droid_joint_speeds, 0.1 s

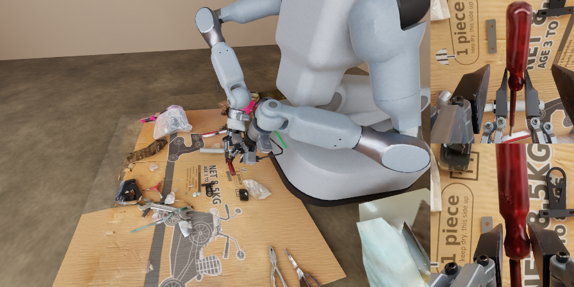R joints 9 66 -110 106 57 -21 26, 277 20 117, 23 42 -88, 97 -1 25, 22. L joints 83 -68 -6 -122 -114 -28 -70, 263 74 174, 25 -26 -93, 97 0 26, 49. Camera 457 643 796, -14 -74 -66, -98 18 0

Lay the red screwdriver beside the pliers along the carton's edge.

[0.00, 0.00, 0.00, -0.01, 0.00, 0.01, -0.01, 0.96, -0.23, -0.16, 0.28, 0.38, 0.34, -0.12, -0.01, 0.53]
